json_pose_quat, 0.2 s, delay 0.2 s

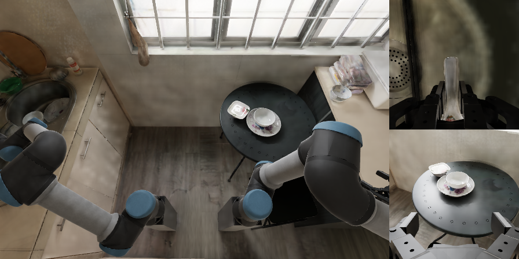R 84 -670 1085, 79 39 -47, 44 -90 0, 85. L 266 956 772, -1 -6 -100, 43 -90 5, 16. Camera -132 14 1828, 50 1 -87, 1 -100 0
{"right": {"position": [0.084, -0.670, 1.085], "rotation": [0.117, -0.836, -0.192, -0.501], "gripper": 0.085}, "left": {"position": [0.266, 0.956, 0.772], "rotation": [0.029, 0.975, 0.219, -0.010], "gripper": 0.016}}

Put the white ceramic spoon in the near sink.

{"left": {"position": [0.263, 0.963, 0.699], "rotation": [0.028, 0.975, 0.221, -0.010], "gripper": 0.000}}
